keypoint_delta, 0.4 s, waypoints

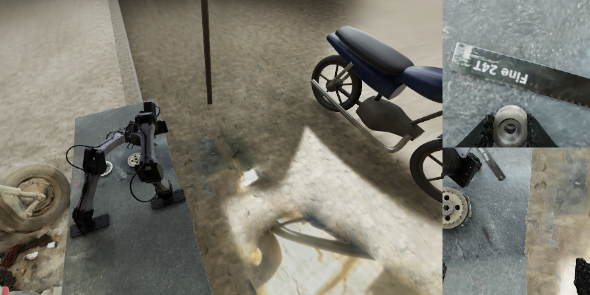R -372 939 794, -16 90 41, 93 0 36, 94. L -543 1213 932, 13 90 42, 95 1 -31, 25. Camera 1509, 0 81 59, 100 0 0

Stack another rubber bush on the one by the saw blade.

R500500500 L500501500496499504507499501
